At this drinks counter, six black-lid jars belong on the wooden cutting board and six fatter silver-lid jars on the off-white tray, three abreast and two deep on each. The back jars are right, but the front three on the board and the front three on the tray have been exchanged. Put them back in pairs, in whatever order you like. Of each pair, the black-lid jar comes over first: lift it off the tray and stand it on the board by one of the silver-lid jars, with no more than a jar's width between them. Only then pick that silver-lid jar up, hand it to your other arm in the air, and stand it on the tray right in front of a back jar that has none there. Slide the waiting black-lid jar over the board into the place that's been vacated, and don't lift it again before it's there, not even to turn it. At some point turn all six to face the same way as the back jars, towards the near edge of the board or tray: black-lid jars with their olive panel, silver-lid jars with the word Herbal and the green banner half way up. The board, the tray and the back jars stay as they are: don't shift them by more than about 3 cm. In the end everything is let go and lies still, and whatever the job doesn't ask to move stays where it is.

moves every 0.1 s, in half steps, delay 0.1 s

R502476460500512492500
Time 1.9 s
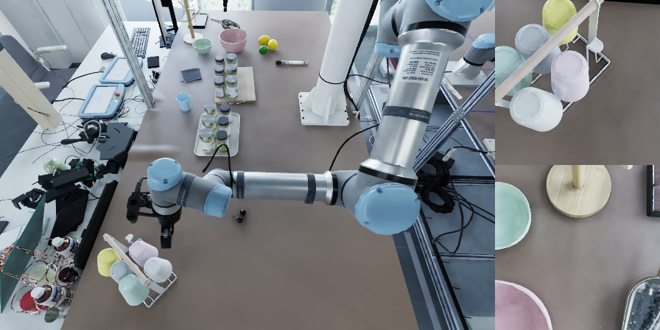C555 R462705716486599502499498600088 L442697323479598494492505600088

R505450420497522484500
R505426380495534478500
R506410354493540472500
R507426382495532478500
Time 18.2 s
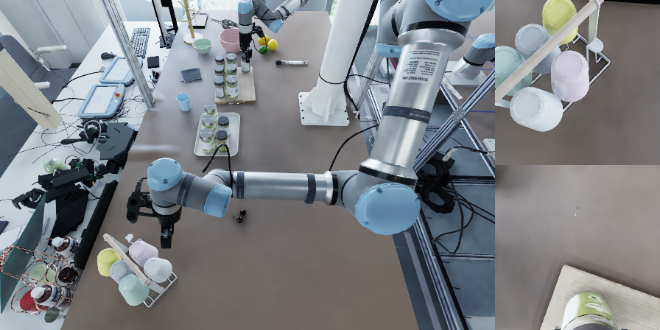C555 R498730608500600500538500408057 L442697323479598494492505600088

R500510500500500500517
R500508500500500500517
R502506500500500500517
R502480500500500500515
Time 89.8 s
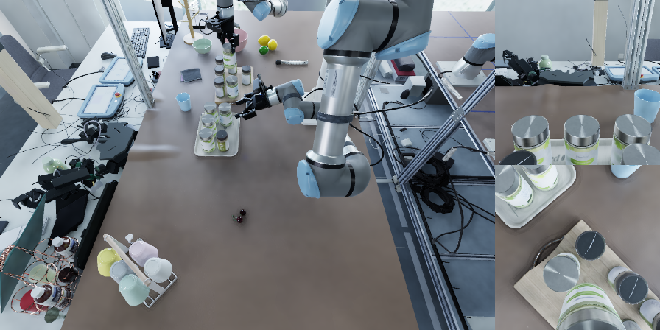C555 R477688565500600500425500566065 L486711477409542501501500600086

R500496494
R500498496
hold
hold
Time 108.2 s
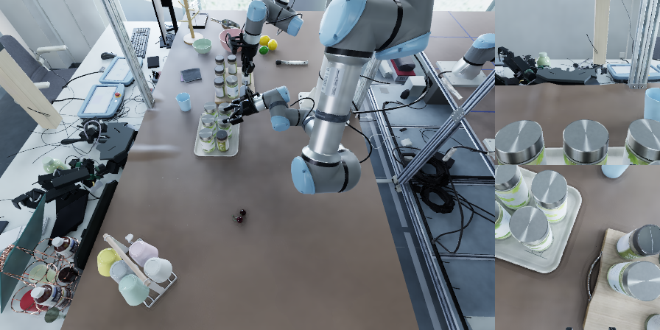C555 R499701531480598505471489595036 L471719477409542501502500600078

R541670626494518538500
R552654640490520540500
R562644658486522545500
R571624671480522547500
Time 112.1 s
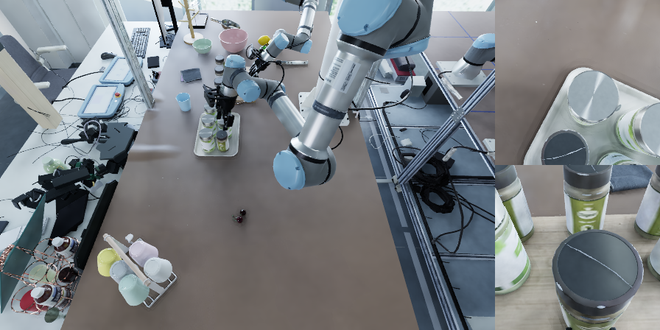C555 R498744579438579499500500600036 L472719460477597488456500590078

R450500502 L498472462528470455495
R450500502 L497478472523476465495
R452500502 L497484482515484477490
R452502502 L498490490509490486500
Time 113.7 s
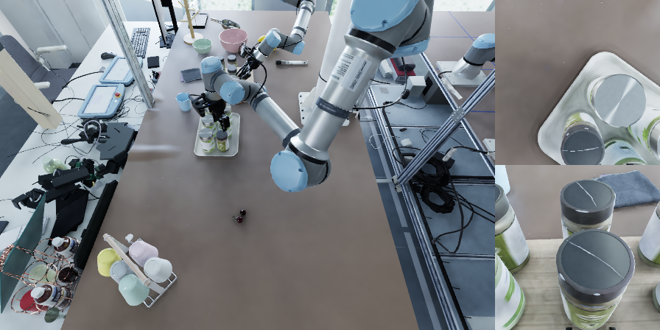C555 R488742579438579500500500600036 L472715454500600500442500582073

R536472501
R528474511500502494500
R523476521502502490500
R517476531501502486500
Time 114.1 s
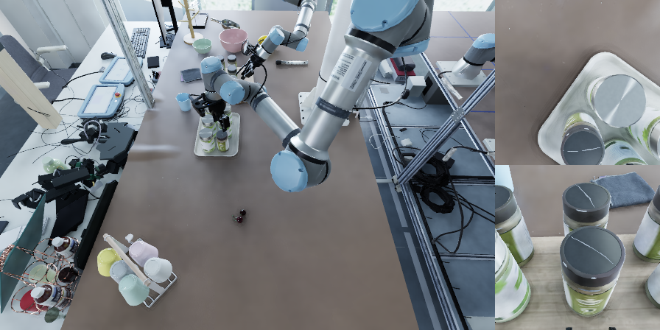C555 R493738579439579500500500600036 L471715454500600500442500582073

R512476538501502482500
R510474542501502480500
R508474542499500480500
R507480534499500484500
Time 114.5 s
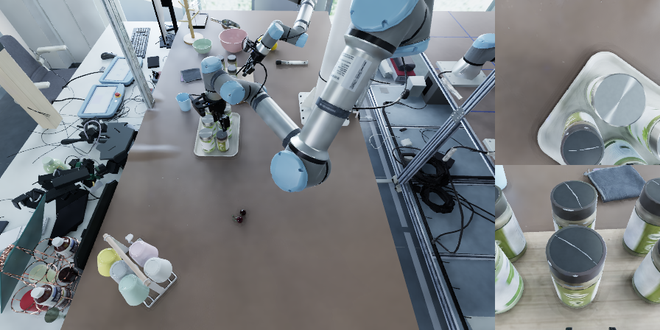C555 R495735583445583500501500600036 L472715454500600500443500582073

R507480534499500484500
R507478536499500484500
R508476538501500482500
R508474542501500480500
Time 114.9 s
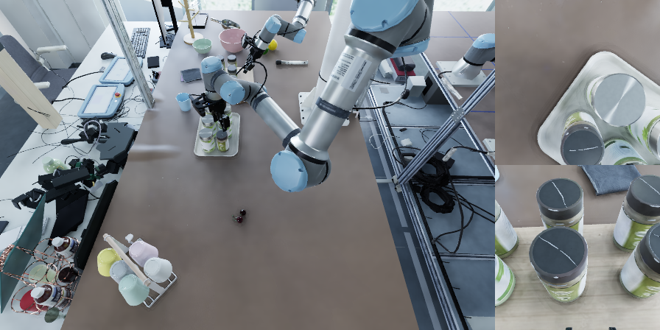C555 R496733587451587500500500600036 L472715454500600500443500582073

R508474542501500480500
R508474544501500480500
R505480534499500484500
R505480534499500484500
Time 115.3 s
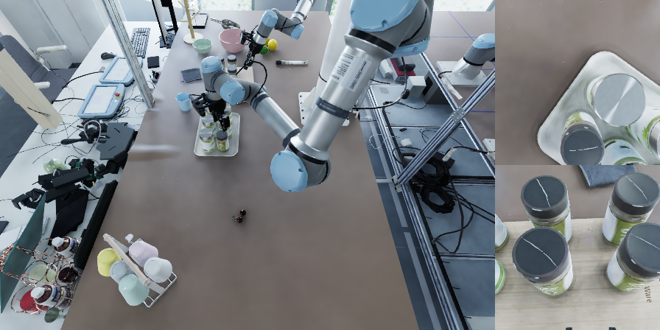C555 R497730592458591500500500600036 L472715454500600500443500582073

R507478536499500484500
R508476538499500482500
R510474542501500482500
R510474542501500480500
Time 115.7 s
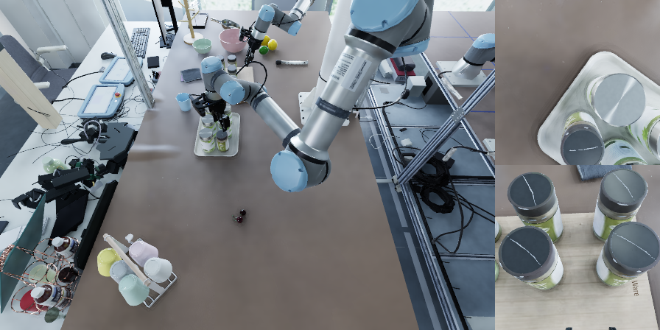C555 R498727595464593500500500600036 L472715455500600500443500582073

R510474544501500480500
R507480534499500484500
R505480534499500484540
R505478536499500484540
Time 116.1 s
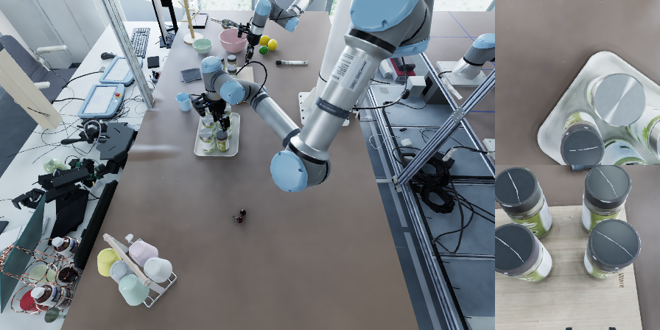C555 R500724600472596500500500600036 L472715455500600500443500582073

R508476538499500482540
R508474540501500482540
R508476540501500482536
R508476538501500482522
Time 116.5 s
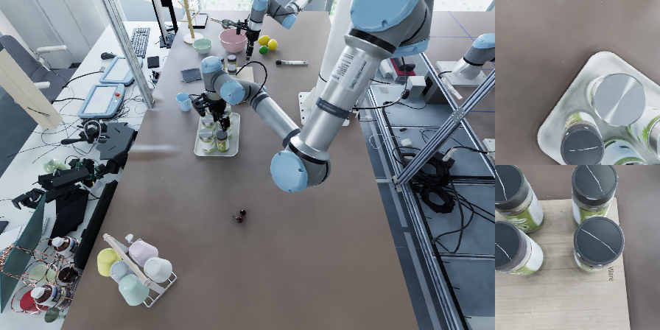C555 R501722604479598500500500600071 L472715455500600500443500582073

R507478534499500484510
R507480532499502484510
R505482530499502486500
R505484528500502488500
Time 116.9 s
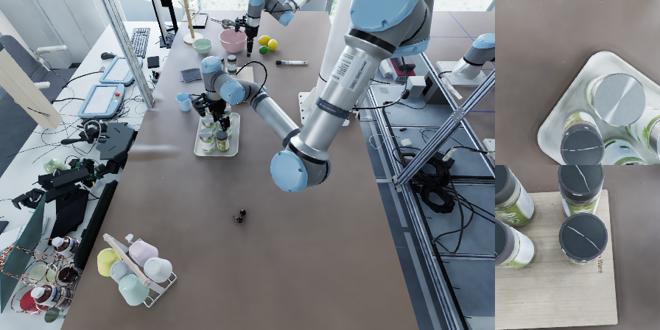C555 R502719608486599500500500600086 L472715455500600500443500582073

R505486524500500490500
R503486522500500490500
R503488520500500490500
R503488518502500492500
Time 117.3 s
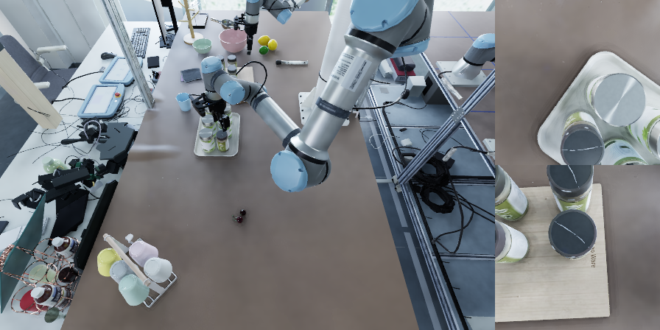C555 R503718611491600500501500600086 L472715455500600500443500582073

R503490516502500492500
R501490514500500494500
R500490512
R500490512500500494500
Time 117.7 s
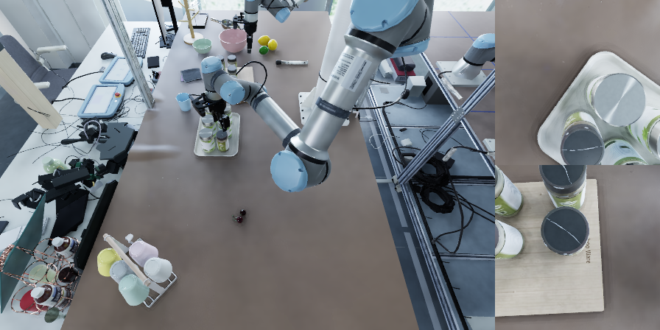C555 R503717613494600500501500600086 L472715455500600500443500582073

R500492512
R500494512
R500494510
R500494508500500496500
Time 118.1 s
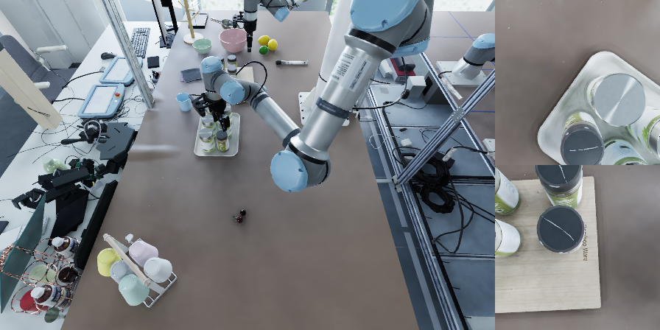C555 R503716614496600500500500600086 L472715454500600500443500582073

R500494508
R500494508
R500494508500500496500
R500494508
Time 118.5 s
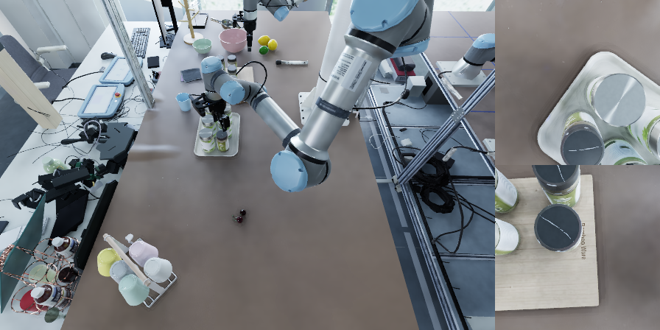C555 R504715615497600500500500600086 L472715454500600500443500582073

R500494508
R498494508500500496500
R498494508
R498494508
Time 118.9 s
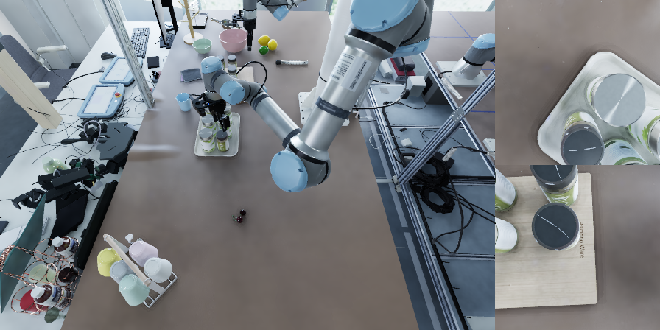C555 R504715616499600500500500600086 L472715454500600500443500582073

R498496506
R498498504
hold
hold
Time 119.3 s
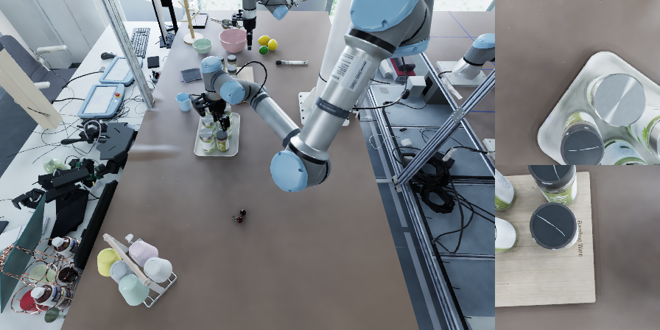C555 R504714617500600500500500600086 L472715454500600500443500582073

hold
L500512500
L500524500
L500536500
L500544500
L502548502
L502550502
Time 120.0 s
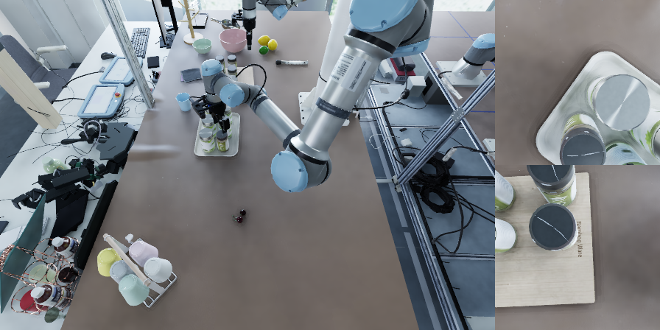C555 R504714617500600500500500600086 L471718454500600500442500582073

L502548502
L502548502
L502548502
L502550502
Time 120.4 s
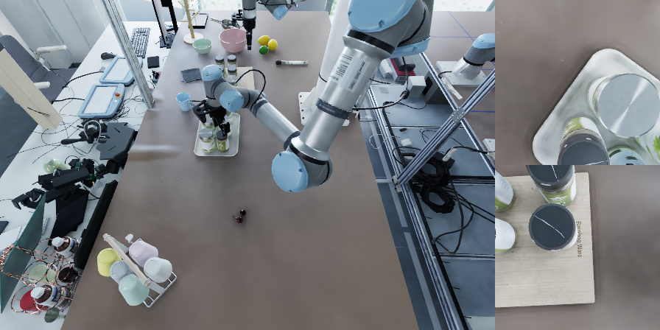C555 R504714617500600500500500600086 L471724454500600500442500582073

L502552502
L502552502
L502552502
L502548502
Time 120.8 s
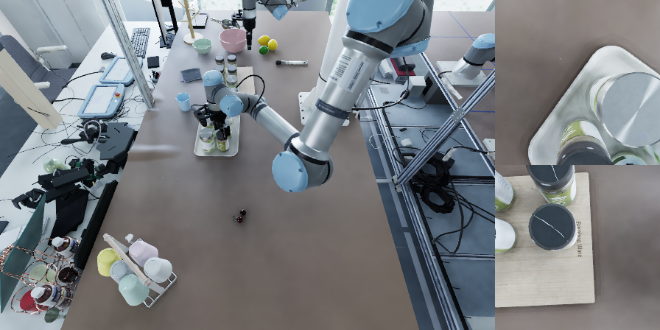C555 R504714617500600500500500600086 L471730454500600500442500582073

L502540500
L502534500
L502526502
L504520502
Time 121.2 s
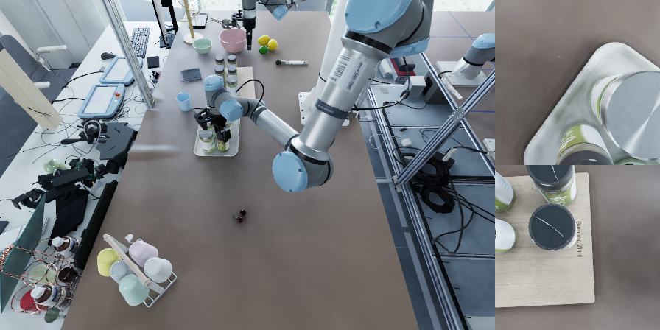C555 R504714617500600500500500600086 L471735454500600500442500582073

L504512502500500500460
L504504502500500500460
L502500502500500500460
L502496502
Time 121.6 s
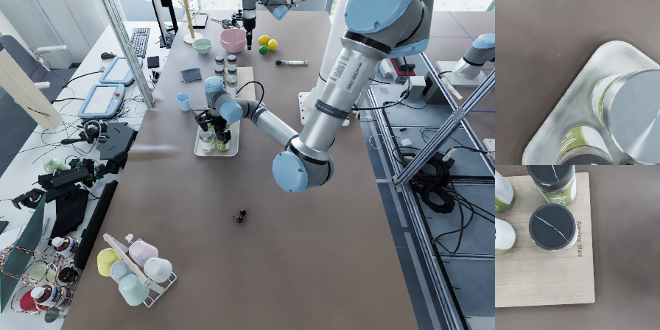C555 R504714617500600500500500600086 L471736454500600500442500582067

L502496502500502500460
L502494502500502500460
L502474502500502500460
L502454502500500500460
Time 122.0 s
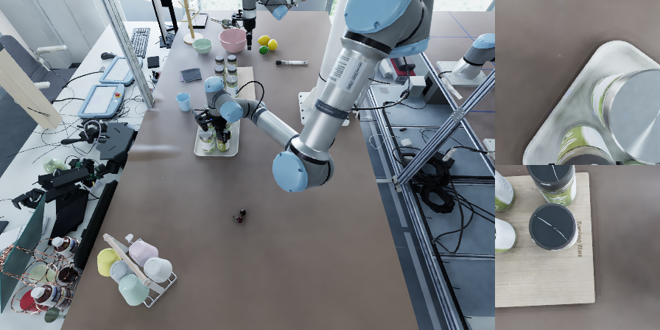C555 R504714617500600500500500600086 L471736454500600500442500582058

L519418513
L535390523
L568382543500490500490
L595382560502478500490
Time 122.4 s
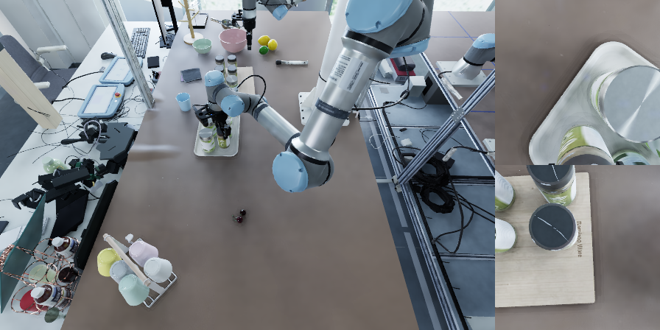C555 R504714617500600500500500600086 L473728455500600499442501582058

L615388571502468500490
L597418560500472500490
L605420564500468500490
L609420566500466500490
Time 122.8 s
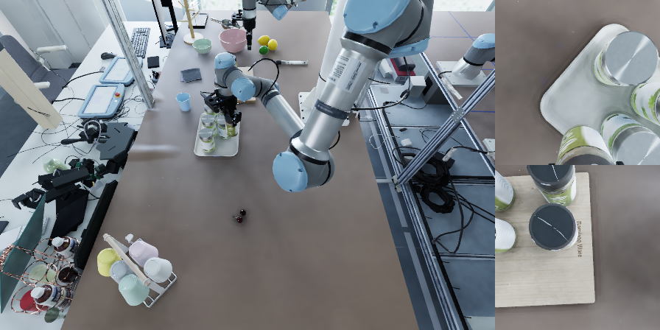C555 R504714617500600500500500600086 L485715462500600500434500575058

L621412575500462500490
L597430562500470500490
L570450543500480500490
L541470526500488500490
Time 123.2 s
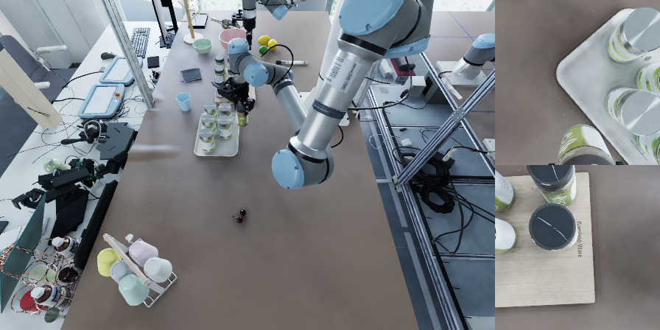C555 R504714617500600500500500600086 L497706470500600500424501565058

L523484515
L512492510
L506496506
L504498504
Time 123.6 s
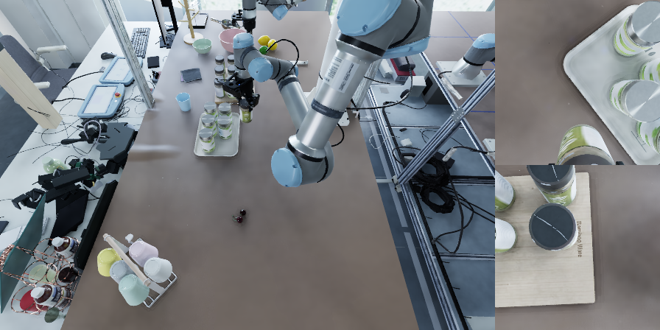C555 R504714617500600500500500600086 L501703472501600499421501562058

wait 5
L498502502
L494506508500496500490
L493510520500488500490
L489518534500480500490
